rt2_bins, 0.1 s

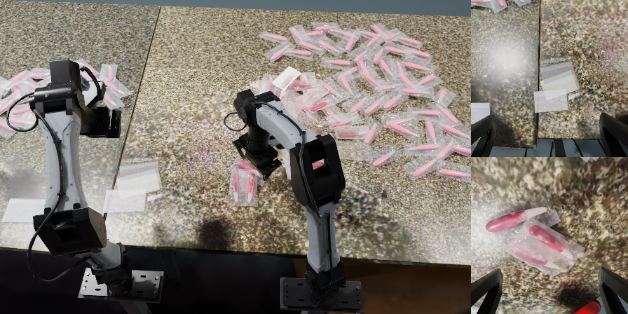R 326 -77 106, -3 3 -100, -77 -64 1, 90. L 278 312 305, 46 1 -89, 2 -100 0, 98. Camera -357 -56 1102, 58 3 -81, 5 -100 0

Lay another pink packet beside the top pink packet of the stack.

0 127 130 128 128 129 130 20 128 128 128 128 128 128 0
